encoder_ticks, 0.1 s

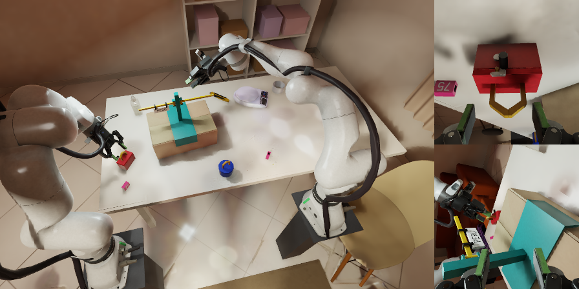R joints 4 53 30 -64 41 119 -22, 682 -2 271, -15 85 -50, 35 -43 -83, 50. L joints -14 16 16 -129 -32 119 -29, 446 410 97, -31 -41 -86, 82 -57 -2, 64. Camera -306 84 1084, 57 -13 -81, -23 -97 0
2092,2646,2393,1320,2517,3407,1798,50,1893,2228,2228,578,1684,3404,1719,64

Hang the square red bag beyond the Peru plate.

2092,2646,2393,1320,2517,3407,1798,50,1890,2243,2221,567,1656,3441,1735,64
